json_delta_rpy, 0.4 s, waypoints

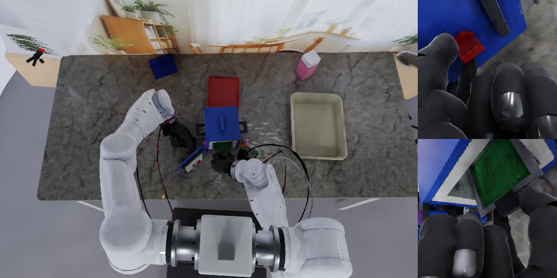R 362 -3 54, 66 -11 -74, 2 -99 16, 24, tips -9 -125 211, -1 -152 198, -25 -123 111, 3 -113 108, 6 -116 93. L 370 121 75, -61 -79 5, -5 -2 -100, 16, tips 21 142 194, 29 163 184, -4 137 98, 19 125 96, 23 129 78. Camera -14 32 1277, 34 2 -94, 4 -100 0

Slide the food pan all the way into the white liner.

{"right": {"position": {"x": 13.7, "y": 0.7, "z": -1.2}, "rotation": {"roll": 0.0, "pitch": 0.0, "yaw": -0.2}, "grip": 0.00, "thumb": {"thumb_x": -0.2, "thumb_y": -0.1, "thumb_z": 0.0}, "index": {"index_x": -0.2, "index_y": -0.5, "index_z": 0.3}}, "left": {"position": {"x": -0.2, "y": -0.3, "z": -0.1}, "grip": 0.19, "thumb": {"thumb_x": 0.8, "thumb_y": 0.4, "thumb_z": -0.4}, "index": {"index_x": 0.1, "index_y": -0.3, "index_z": -0.2}, "middle": {"middle_x": -0.2, "middle_y": 0.1, "middle_z": -0.1}, "little": {"little_x": 0.1, "little_y": 0.0, "little_z": 0.1}}}
